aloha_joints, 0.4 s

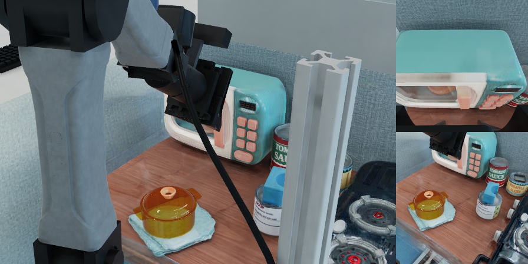R joints 21 97 52 8 14 10, 417 124 100, 81 5 -59, 6 -100 0, 46. Camera -224 -315 511, 71 51 -48, 58 -81 0
[0.367, 1.693, 0.910, 0.134, 0.245, 0.179, 0.62]

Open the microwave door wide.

[0.337, 1.830, 0.973, 0.213, 0.215, 0.154, 0.63]
